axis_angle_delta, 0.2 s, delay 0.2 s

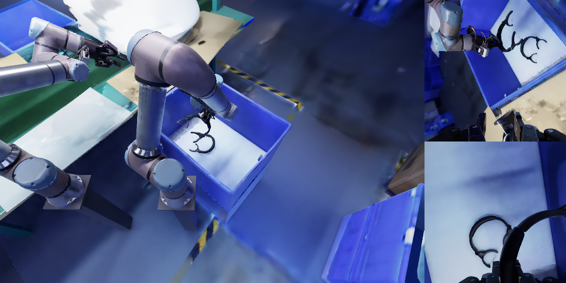R 464 -370 -54, -3 16 -99, -61 78 15, 20. L 530 28 311, 30 -69 -66, -9 67 -74, 40. Camera -303 -409 941, 53 0 -85, 1 -100 0

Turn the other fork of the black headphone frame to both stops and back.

right position: -8.7 -5.9 -13.2; rotation: -0.66 -0.12 0.75 18.5; gripper: 0.1
left position: 0.1 0.8 0.5; rotation: -0.26 -0.71 0.66 1.1; gripper: 4.0
